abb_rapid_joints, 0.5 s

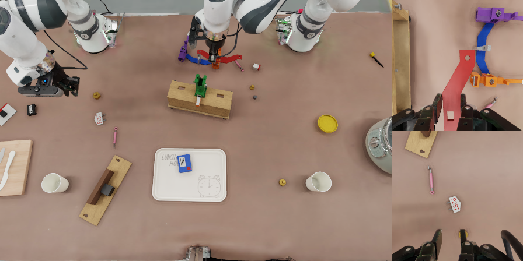R joints 35 -22 -24 -141 -10 122 18, 429 -456 263, 0 0 -100, 1 -100 0, 26. L joints -72 2 9 -131 -6 131 40, 218 71 177, -8 -1 -100, -99 15 8, 26. Camera 852 20 1050, -33 -2 -94, -1 100 -2
T_ROB_R: MoveAbsJ [34.7,-21.6,-24.4,-140.8,-10.0,121.5,18.2], vmax, fine, tool0;
T_ROB_R: g_MoveTo 25.7;
T_ROB_L: MoveAbsJ [-72.4,2.0,8.7,-130.8,-6.1,131.0,40.1], vmax, fine, tool0;
T_ROB_L: g_MoveTo 25.5;

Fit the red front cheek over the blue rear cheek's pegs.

T_ROB_R: g_MoveTo 26.2;
T_ROB_L: MoveAbsJ [-79.9,11.6,2.7,-126.3,-1.8,137.4,27.9], vmax, fine, tool0;
T_ROB_L: g_MoveTo 0.2;
